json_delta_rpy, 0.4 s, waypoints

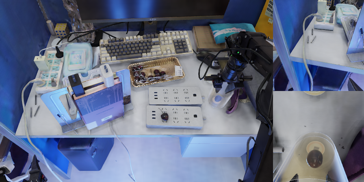R 390 -409 70, -2 1 -100, -19 -98 0, 34. L 241 303 117, 96 2 -27, 2 -100 1, 88. Camera 12 -10 718, 56 -10 -82, -19 -98 -1

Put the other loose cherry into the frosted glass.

{"right": {"position": {"x": -5.5, "y": 22.2, "z": 44.2}, "rotation": {"roll": -0.1, "pitch": -0.1, "yaw": -0.1}}, "left": {"position": {"x": 0.0, "y": 0.1, "z": 0.0}}}
